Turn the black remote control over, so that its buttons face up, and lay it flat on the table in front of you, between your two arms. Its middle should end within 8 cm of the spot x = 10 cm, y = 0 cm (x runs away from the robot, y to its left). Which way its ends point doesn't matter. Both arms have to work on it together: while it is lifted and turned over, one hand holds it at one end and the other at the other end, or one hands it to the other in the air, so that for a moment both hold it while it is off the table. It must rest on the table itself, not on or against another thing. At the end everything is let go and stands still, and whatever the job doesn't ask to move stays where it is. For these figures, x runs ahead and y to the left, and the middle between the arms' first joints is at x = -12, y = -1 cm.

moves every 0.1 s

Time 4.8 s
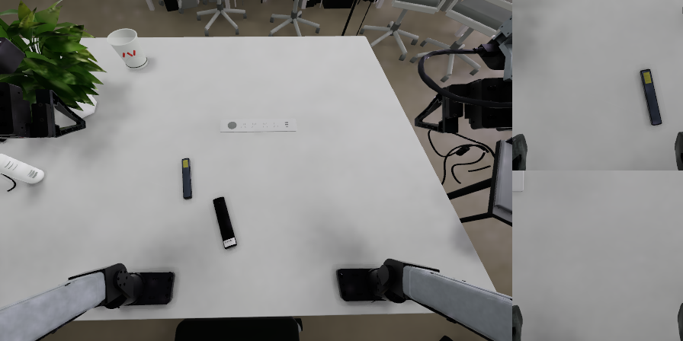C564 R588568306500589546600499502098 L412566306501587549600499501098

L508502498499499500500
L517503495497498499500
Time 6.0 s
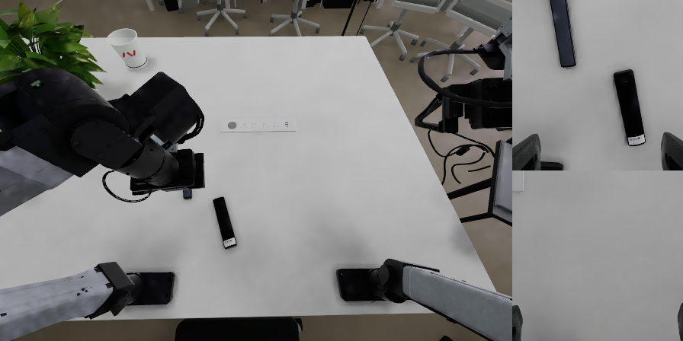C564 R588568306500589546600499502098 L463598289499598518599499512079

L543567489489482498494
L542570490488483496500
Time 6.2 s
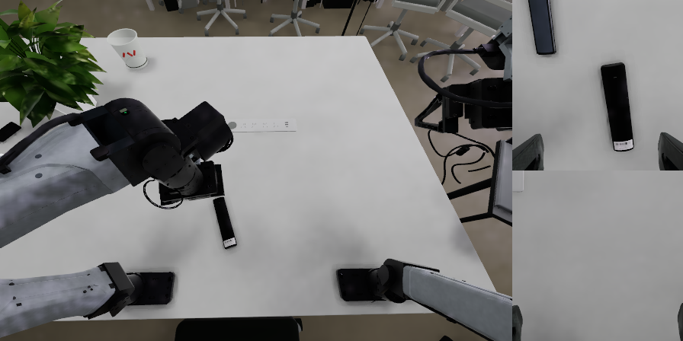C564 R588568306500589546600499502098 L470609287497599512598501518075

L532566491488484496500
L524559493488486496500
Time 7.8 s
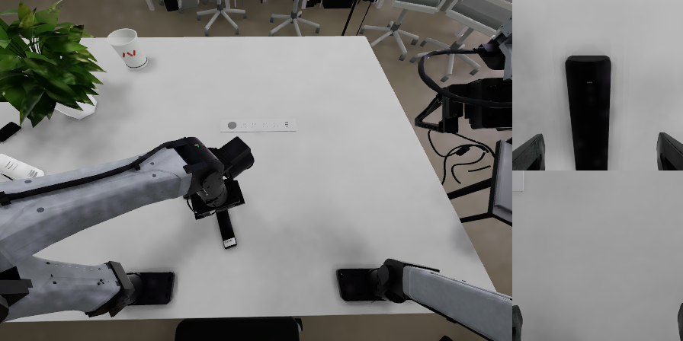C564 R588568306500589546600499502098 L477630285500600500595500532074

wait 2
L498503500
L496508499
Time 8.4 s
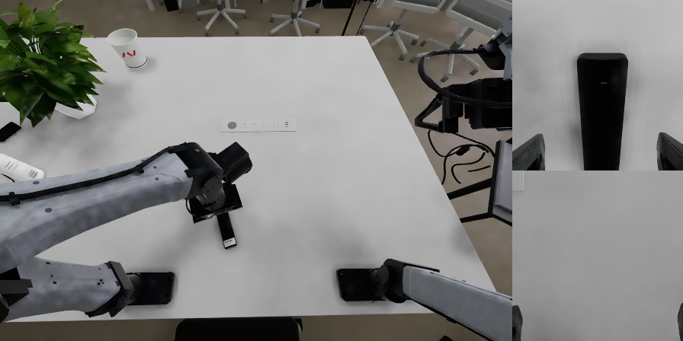C564 R588568306500589546600499502098 L475633282498600498595503532074

L500523505502501498493
L503522508503501497493
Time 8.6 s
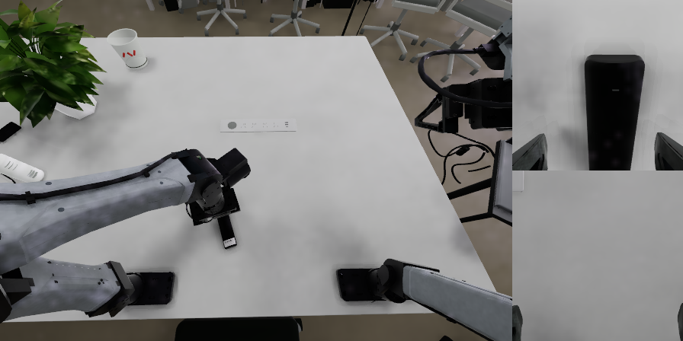C564 R588568306500589546600499502098 L474637282497600498595503532070

L505516509503501497495
L504511509503501497500
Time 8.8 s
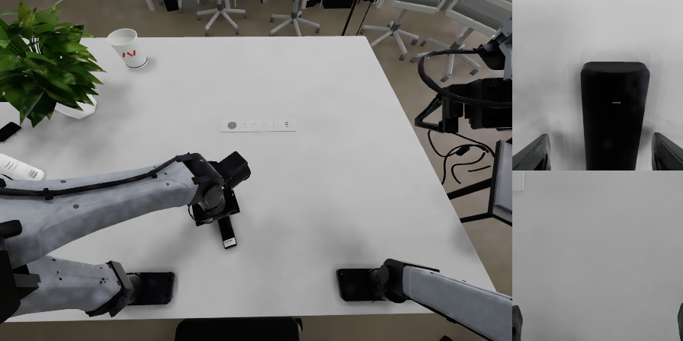C564 R588568306500589546600499502098 L474640282498600498595503532067

L505505509503501497500
L504503508502501497500
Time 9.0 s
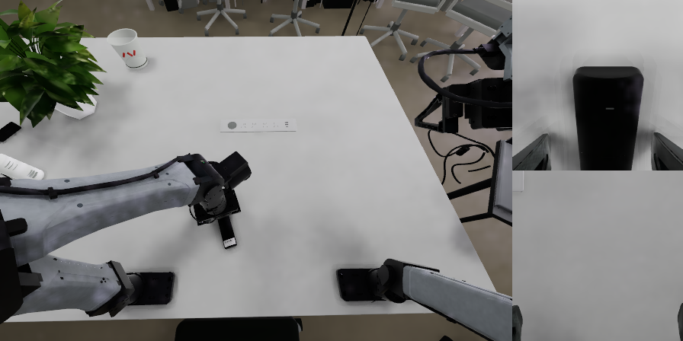C564 R588568306500589546600499502098 L475640282499600499595502532067

L502502506
L501502505
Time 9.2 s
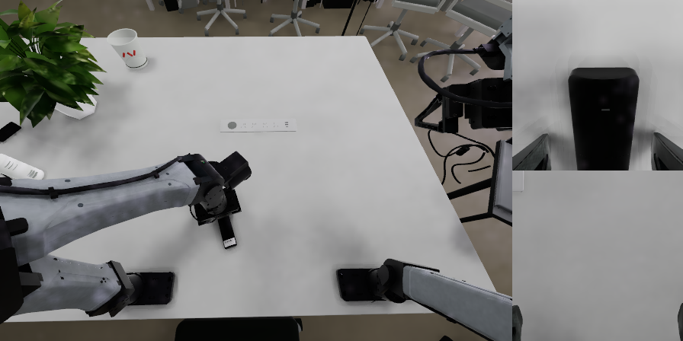C564 R588568306500589546600499502098 L475640283499600499595501531067

L500502505
L500502505
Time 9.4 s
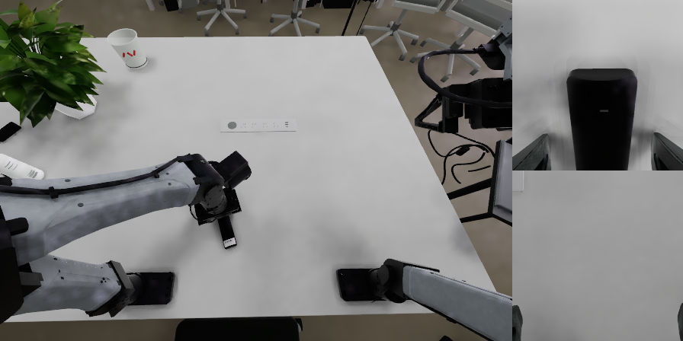C564 R588568306500589546600499502098 L475640283500600499595501531067

L500501504
L500501503
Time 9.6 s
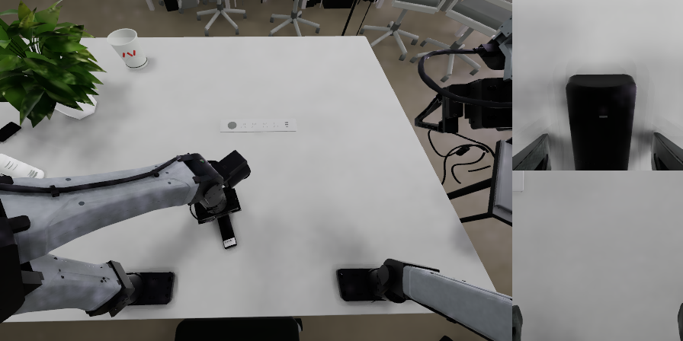C564 R588568306500589546600499502098 L475641284500600499595500531067

hold
hold
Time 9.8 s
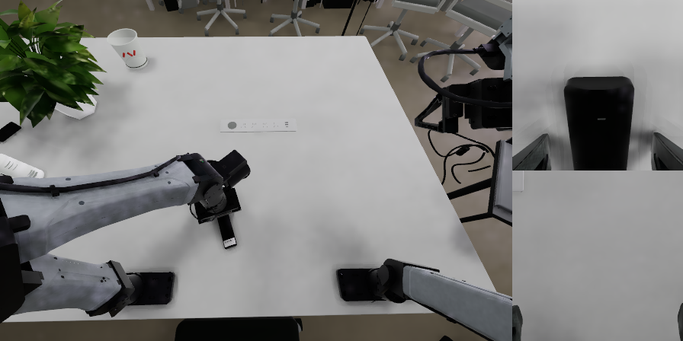C564 R588568306500589546600499502098 L475641284501600500595500531067

hold
hold
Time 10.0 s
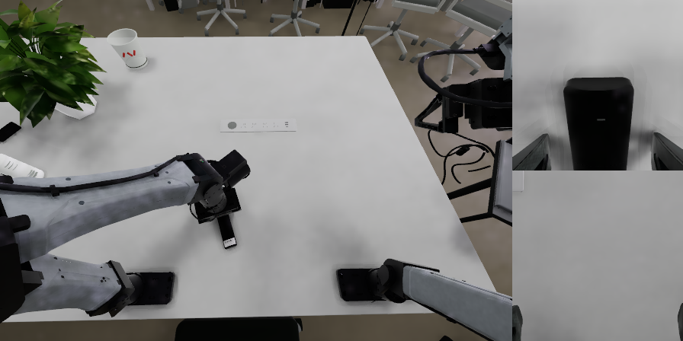C564 R588568306500589546600499502098 L475641284501600500595499531067

L500500500500500501460
L500500499500500501460
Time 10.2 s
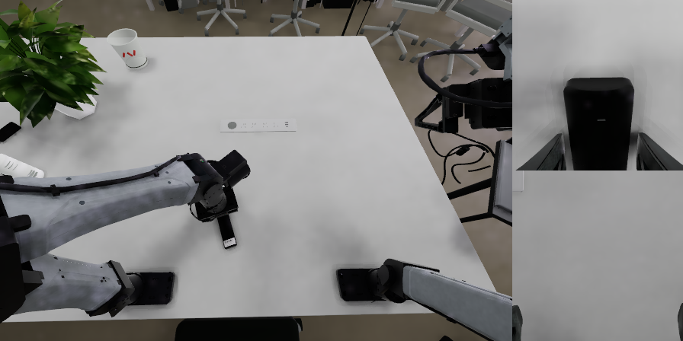C564 R588568306500589546600499502098 L475641284500600500595500531041

L500499500500500500460
L500499500501500500466
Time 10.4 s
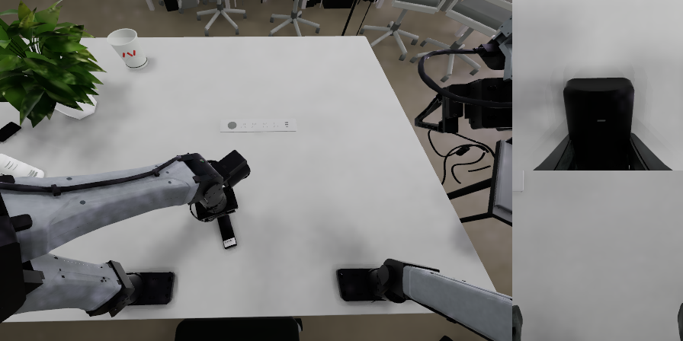C564 R588568306500589546600499502098 L475641284500600500595500531034

L500499500501500500467
L500499500501500500467
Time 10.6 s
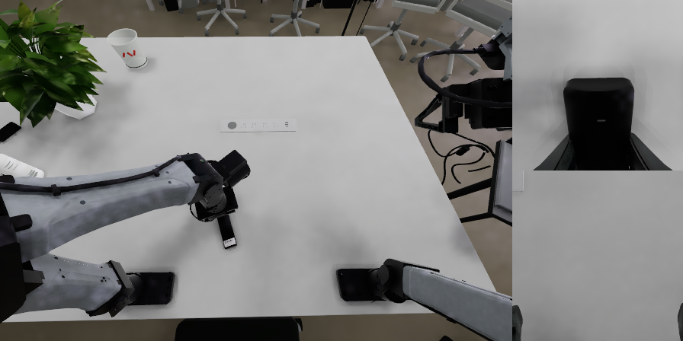C564 R588568306500589546600499502098 L475641284500600500595500531034

R494502500501498501500 L500491500
R488503499502496503500 L500484500
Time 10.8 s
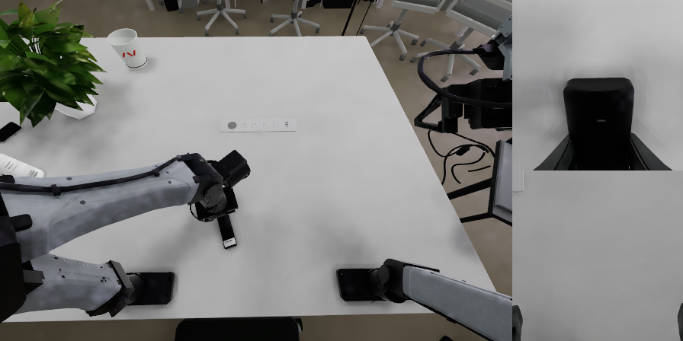C564 R588569306499589546600499503098 L475641284500600499595500531034

R472507498506489507500 L502466502501508493490
R457507496511484511500 L505448505502517486490
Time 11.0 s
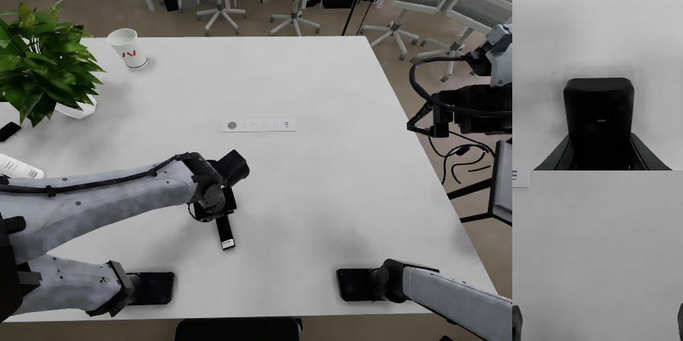C564 R585572305495589546600502507098 L475638283501600498596499528034

R443508495515478514495 L511433510506528474490
R435507498518475517495 L514429512509537468490
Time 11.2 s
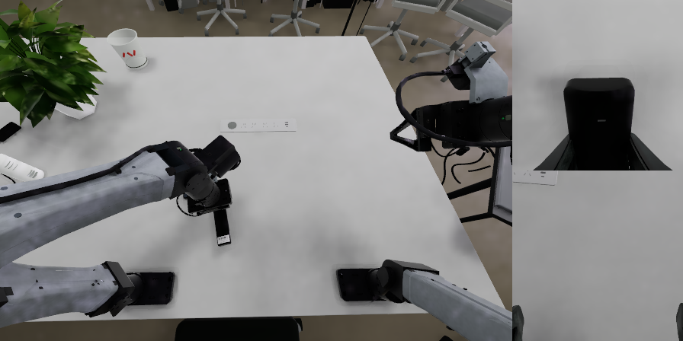C564 R576575303485585550598507517095 L475628286513599501598486517034

R433507501519473518495 L517434510512543465490
R432506503520472519500 L520437510515546464490
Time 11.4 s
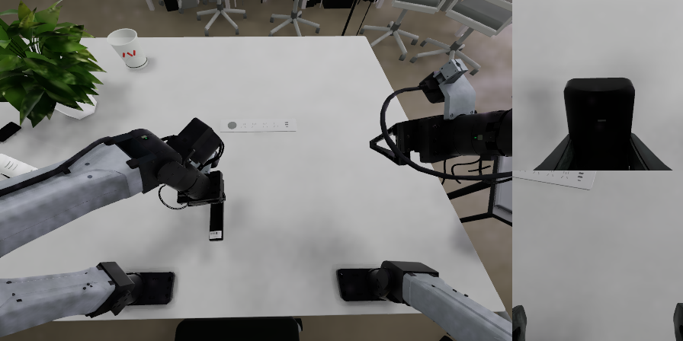C564 R566579302471580552594514530093 L476620288529596502596471499034

R433504504521472520500 L525439512520546463490
R433502503522472520500 L529437514525546461490
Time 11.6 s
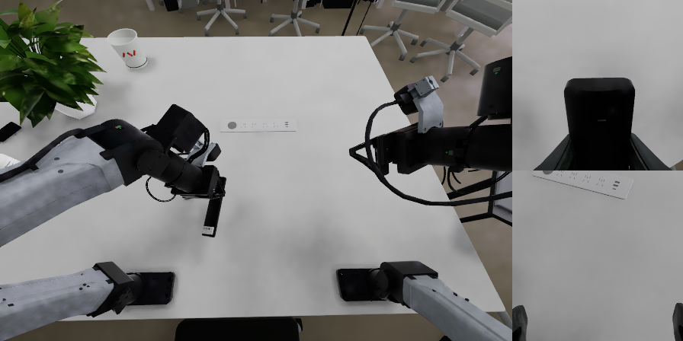C564 R557583302458574553588519544092 L477614290543590500588457479034

R435499503522472521494 L533435515531544460490
R436497502522472522494 L535432518536542458490
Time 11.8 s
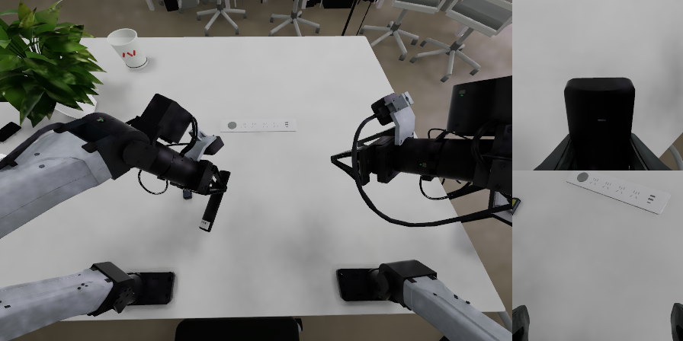C564 R547587302445566551579522557088 L480608291558582498574447459034

R438495502522473522494 L535431519541538457490
R439493501523472522500 L535429520544535456490
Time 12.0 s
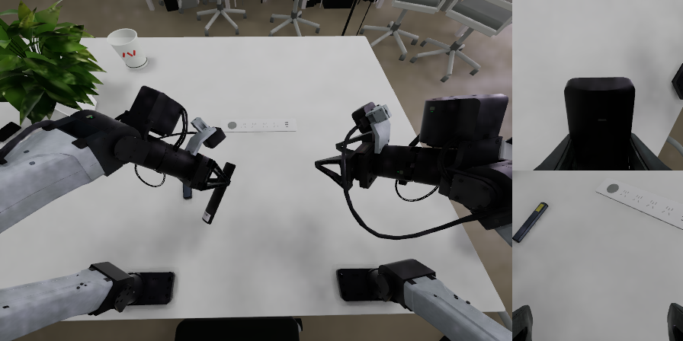C564 R539590301433557548569524568085 L484601294571570499556442441034

R443489500523473522495 L534430519548531456490
R446487500523473523500 L532434515550529456490
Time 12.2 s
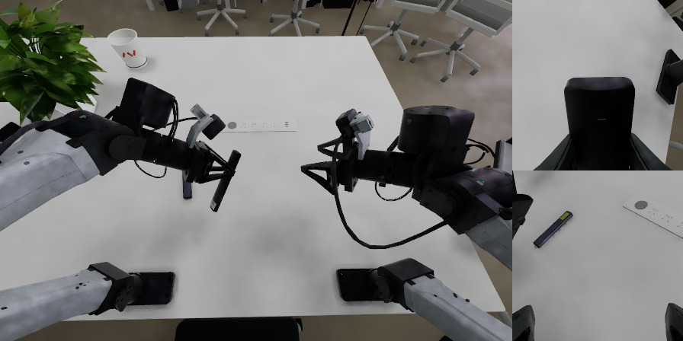C564 R530592301422546543557524578082 L488595297583555501537445425034

R450487499521474522500 L528440511549524459490
R453486498521474521500 L525440510548519462490
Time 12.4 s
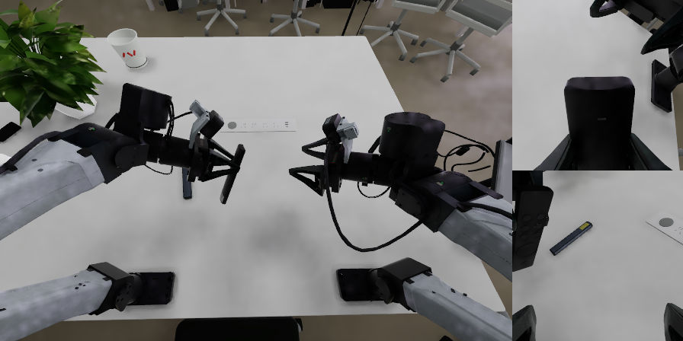C564 R523595302414537536545523586081 L491592298591541501521454414034

R456483497521475520495 L521441507545515465490
R459482495521475520495 L517441505543512468490
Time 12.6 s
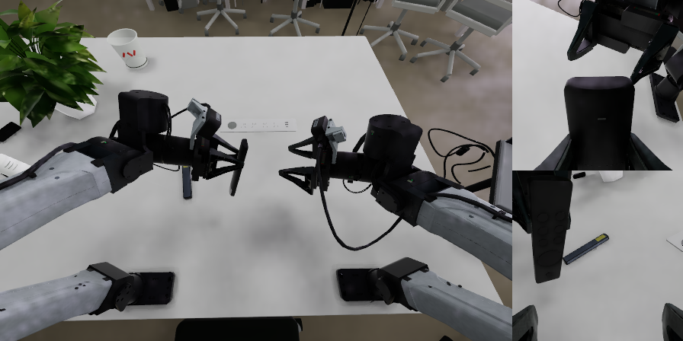C564 R517596302408527528534520592078 L494589300596527502512466407034

R461481493521476520494 L514444502538509473490
R463481492520476519500 L511449499534508477490
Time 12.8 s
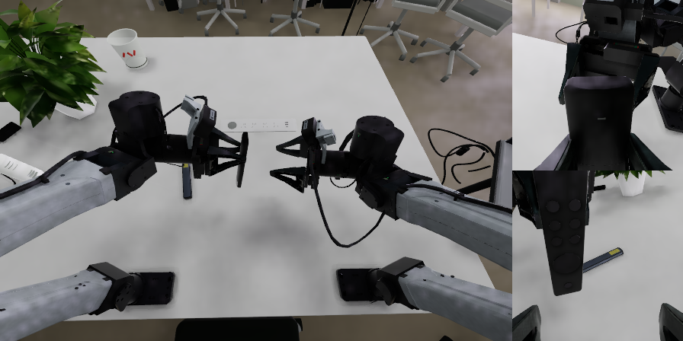C564 R511596302404518519522516596074 L495584301599516503507478403034

R464481491519478518494 L509458497526506482490
R466481491518480517500 L506467496520505486490
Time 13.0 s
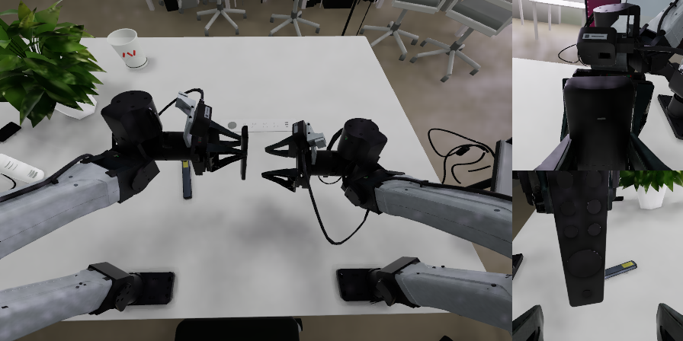C564 R505597302401511510511513599070 L496581302600509504505487401034

R470478493515486513500 L505474494515505490490
R474475496512491510500 L504478494512505493490
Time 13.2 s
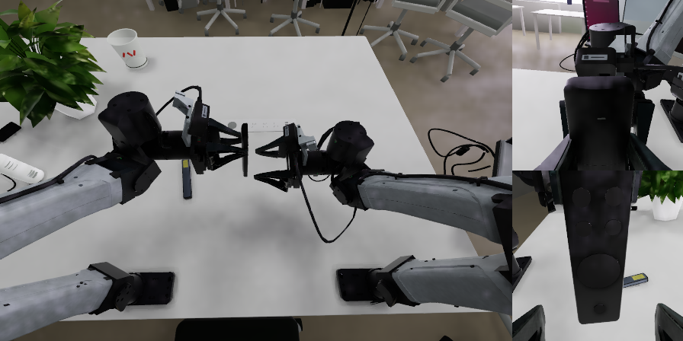C564 R500596301400506504504508600069 L496579302600505504504491400034

R481476497509495507500 L503482493509504495490
R486484499506497505500 L503485493508504496490
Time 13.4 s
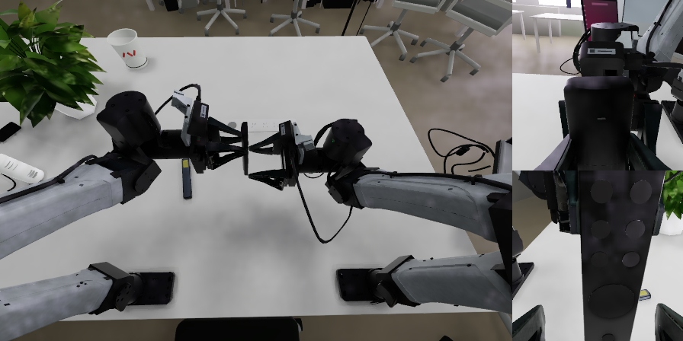C564 R497593300400502501501503600069 L496578302600504503503493400034

R492492501503499502500 L503486493507504496490
R495495502 L502487494506503496490
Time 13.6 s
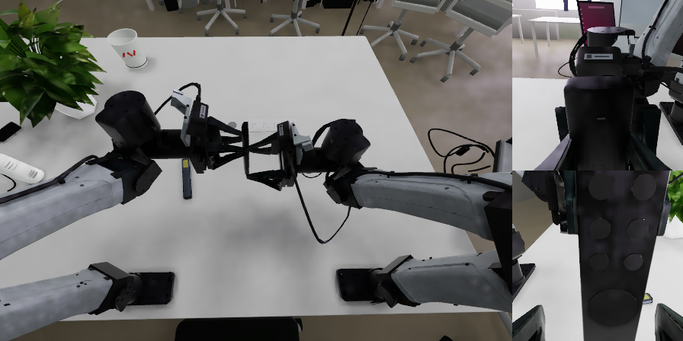C564 R497593300400502500500502600069 L497577301600502501501495400034

R496494503 L501490497505502497490
R496495503 L500494498503501498490
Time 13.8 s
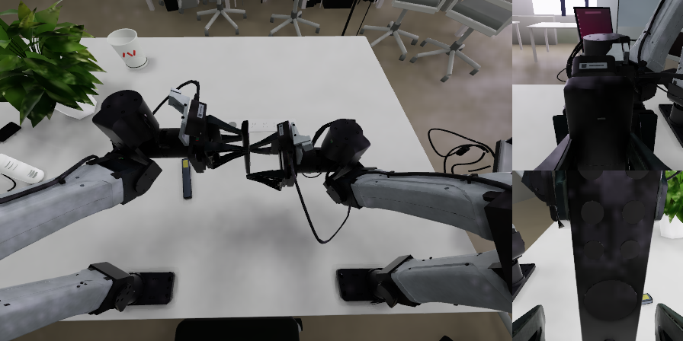C564 R497592300400502500500502600069 L497575300600501500500498400034

R496495503 L500498499
R497497502
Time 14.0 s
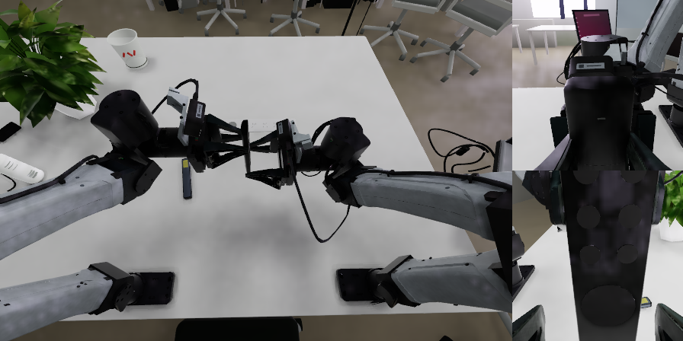C564 R496591300400501500500501600069 L497574300600500500500499400034

R499499502
hold
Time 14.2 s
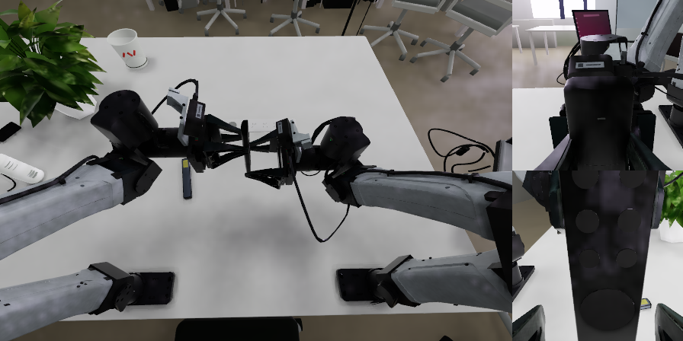C564 R496591300400501500500501600069 L497574300600500500500499400034

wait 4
R501501503499500500492
R502501505499500500492
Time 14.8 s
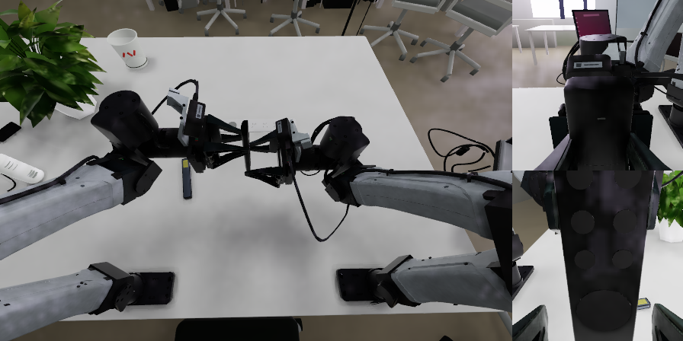C564 R496591301400501500500501600064 L497574300600500500500499400034

R502501505500500500491
R502499502500500500495
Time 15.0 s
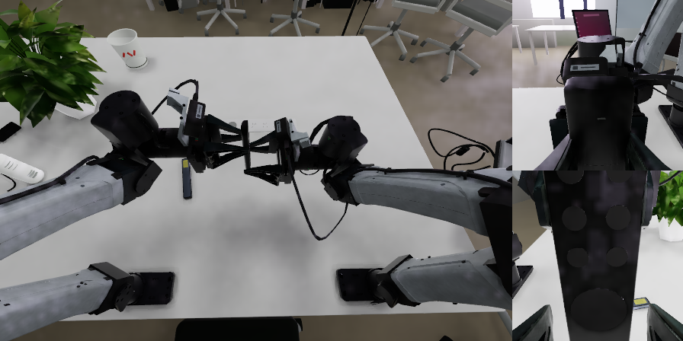C564 R495592301400501500500501600059 L497574300600500500500499400034

R502499501500500500492
R502499501500500500494
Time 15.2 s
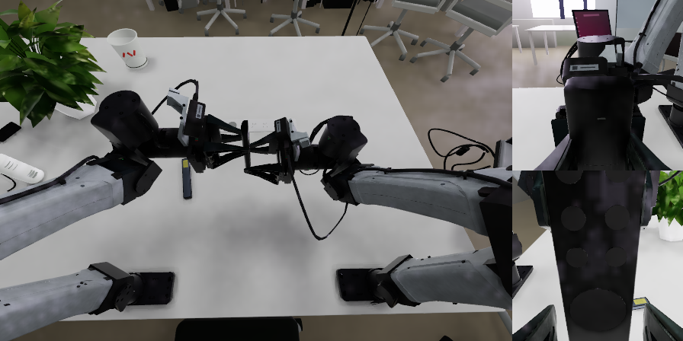C564 R495592301400501500500501600054 L497574300600500500500499400034

R502499501500500501460
R502498501500500501460
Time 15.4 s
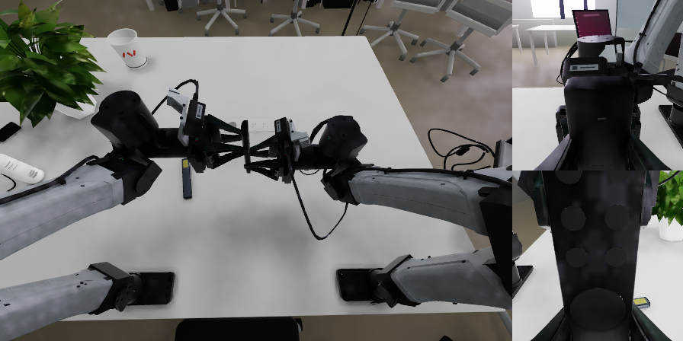C564 R495592301400501500500501600035 L497574300600500500500499400034

R502499500500499501466
R502498501500500500467
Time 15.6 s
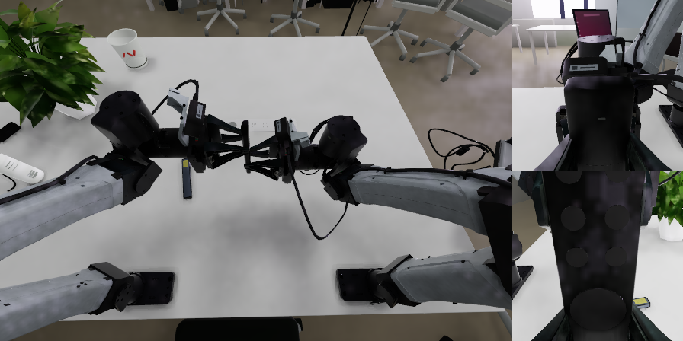C564 R495592301400501499500502600035 L497575300600500500500499400034

R502498501500500500467
R502498501
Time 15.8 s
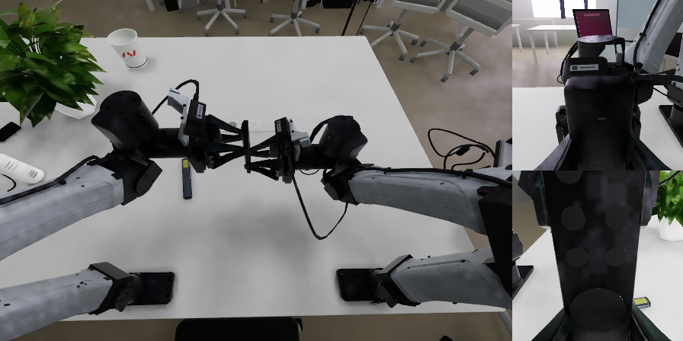C564 R496592301400501499499502600035 L497575300600500500500499400034

R501498501
R501498501
R501498501
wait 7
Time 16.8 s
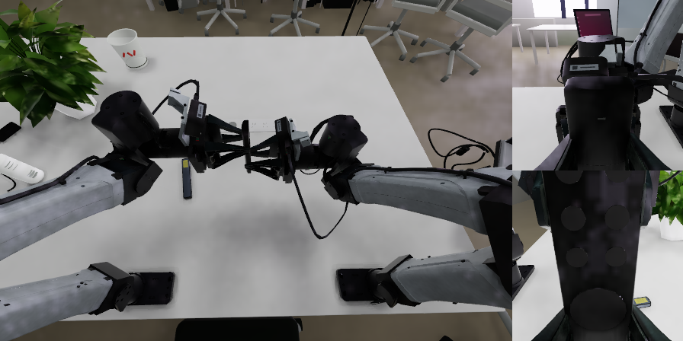C564 R496592301400501499499502600035 L497575300600500500500498400034

L500500499500501501531
L500500499500501501531
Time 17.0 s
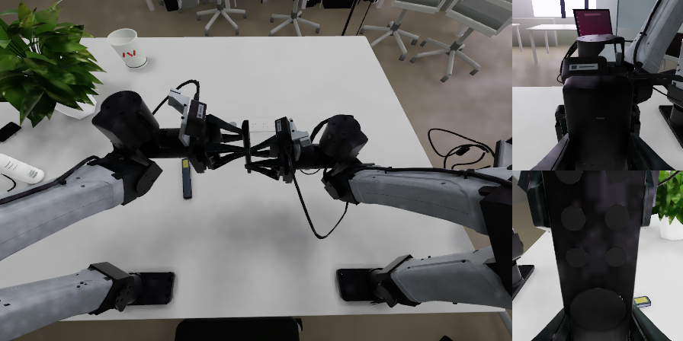C564 R496592302400502500500502600035 L497575300600500500500497400050

L500500499500501500527
R497499496 L500497501
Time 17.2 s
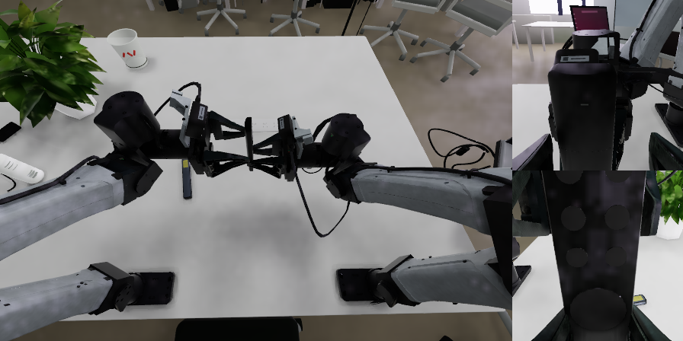C564 R497592303400502501501502600035 L497576299600501499499496400064

R496500495 L500496502
R497500496 L500496502
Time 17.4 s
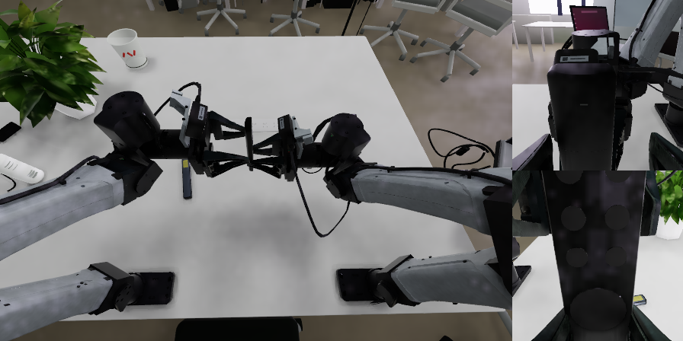C564 R497591303400502501501502600035 L497576299600501498498497400064

R497500497 L500496502
R499502497 L490496502502498499500
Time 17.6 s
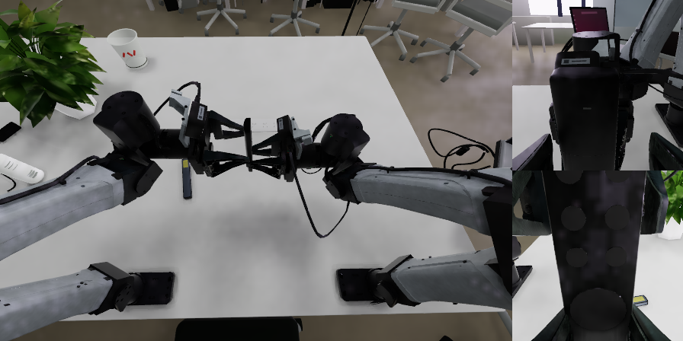C564 R496591302400502500500502600035 L497575299600501499499498400064

R502503499 L479497502501497500500
R504506499501500496490 L454495501501487500500
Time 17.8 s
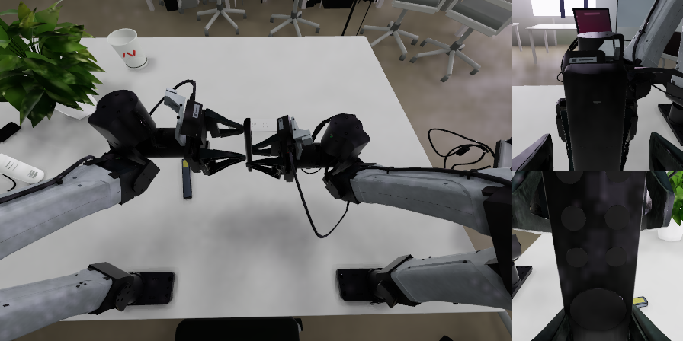C564 R496591302400501500500502600035 L494575301600500502502498400064

R505508499501500492490 L436494498500479500500
R506511498501500486490 L426491495500474500500
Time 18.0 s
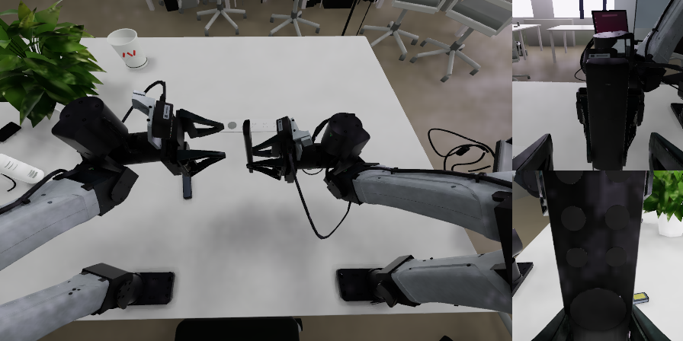C564 R497592301400505500500502600035 L482572301599499515515501401064

R506512499501499483490 L427490496499472500500
R507518499500499478490 L438494499496475500500
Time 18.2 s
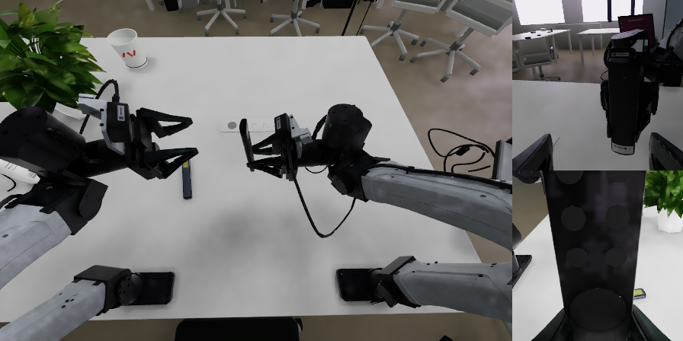C564 R497590302401511500500498600035 L470568301595497530531505405064

R509527498498500475490 L448500500493479500500
R512535494497500469490 L465505501491486499500
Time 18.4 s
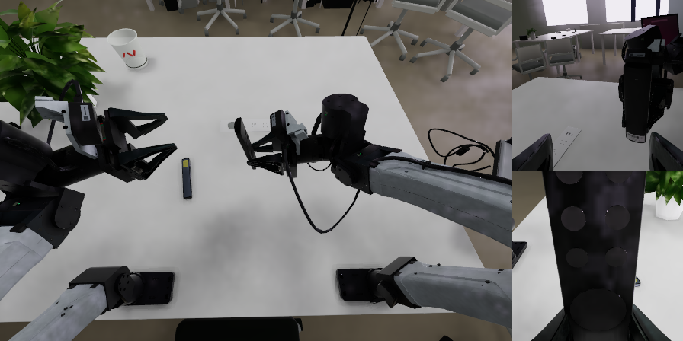C564 R498591303402522502501497600035 L462566301591497542542506409064

R514539490496500465490 L476508500491491499500
R516541487497499459490 L489510499491496499500
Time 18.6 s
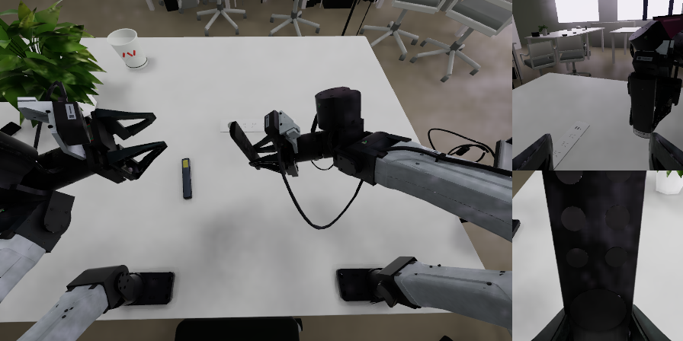C564 R499594304407536503503497600035 L458566301589498546546504411064

R517544482497498455490 L495510499492499499500
R519550479496498452490 L498509499494500499500
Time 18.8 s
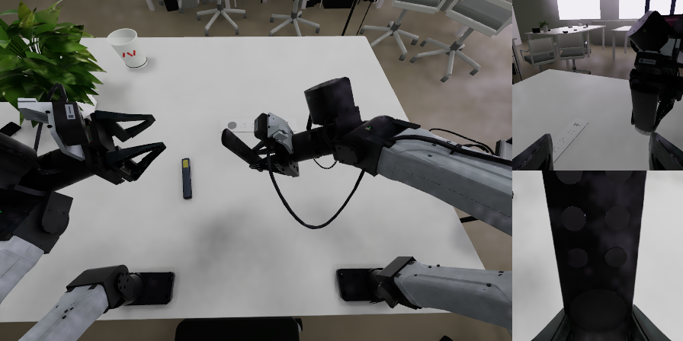C564 R499595302415553504502495600035 L458566301589499546546502411064

R522558479495499449490 L498507499496500499500
R524566479494501447490 L498506500496499499500
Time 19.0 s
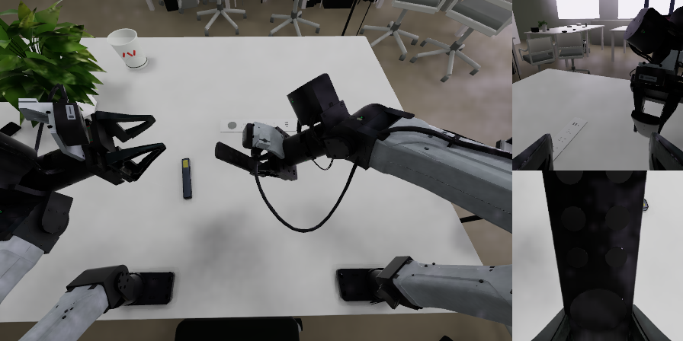C564 R499601300429571504500495600035 L458566301589499546546502411064

R526565480495501446490 L498506500496499499500
R526565482496501447490 L498506500497499499500
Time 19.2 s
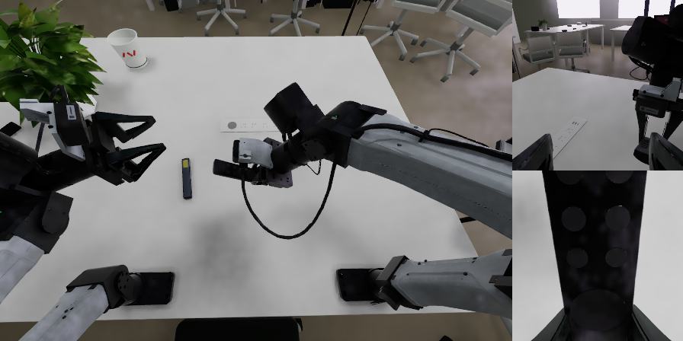C564 R500609297448586502499496600035 L457567301589499546546501411064

R527564484497502448490 L499504500
R527568485497503452490 L499502500
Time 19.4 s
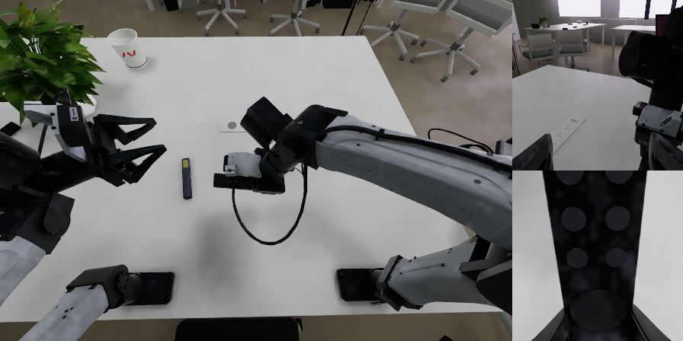C564 R501618295469595502497497600035 L457568301589500546546499411064

R527570486498503457490
R524560489498503469490
